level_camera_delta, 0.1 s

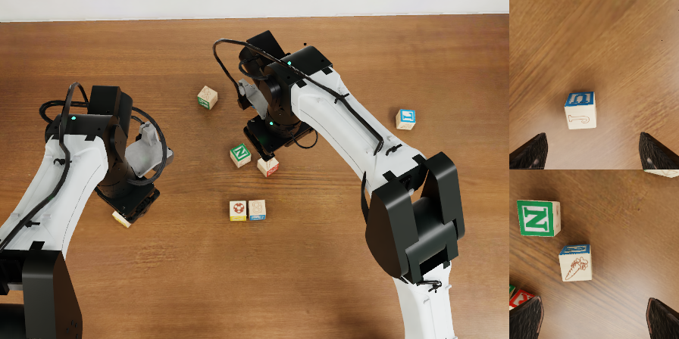R 64 790 390, -2 100 10, 81 -4 58, 66. L -192 798 279, 0 100 1, 78 0 -63, 66. Camera 888, 3 92 39, 100 -3 0

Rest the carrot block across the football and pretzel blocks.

R486512505493495500499 L482500500502489501501
